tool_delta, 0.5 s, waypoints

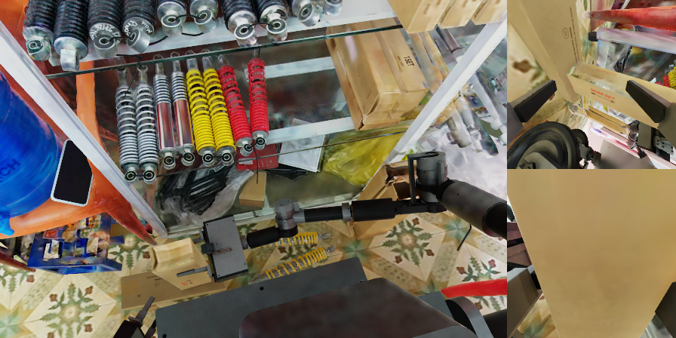R -188 860 174, -96 0 -27, -27 -1 96, 62. L -291 1060 72, 31 38 87, -8 -90 42, 82. Camera 1210, 0 89 45, 100 0 0

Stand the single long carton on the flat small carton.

R503499501500500499520 L500500500500500500499
